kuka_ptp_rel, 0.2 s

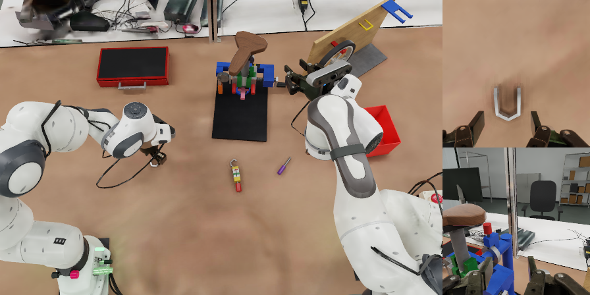R joints -26 -57 63 -146 136 163 -89, 465 -232 438, 90 37 -24, 38 -92 1, 49. L joints -9 10 -26 -147 13 152 -6, 352 270 49, -4 2 -100, -64 -77 1, 62. Camera -164 24 1267, 41 -2 -91, -6 -100 -1

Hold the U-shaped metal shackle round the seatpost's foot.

R: GRIP(48.4)
L: PTP_REL {A1 -0.91, A2 2.74, A3 1.74, A4 0.20, A5 3.06, A6 2.28, A7 -2.03}
L: GRIP(62.2)
